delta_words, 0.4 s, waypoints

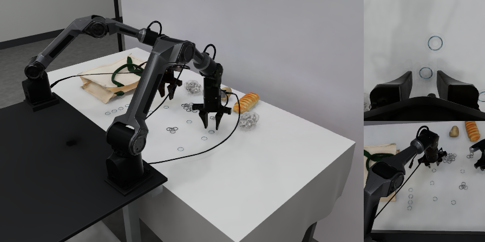R 111 692 1104, 5 100 -2, -94 5 33, 36. L -64 670 1309, 3 100 1, -86 2 51, 37. Camera 727, 0 52 85, 100 0 0

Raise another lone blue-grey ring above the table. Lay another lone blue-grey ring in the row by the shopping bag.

R right 0 open 1 L left 4 down 22 near 4 tipnear 1 tipleft 1 close 1
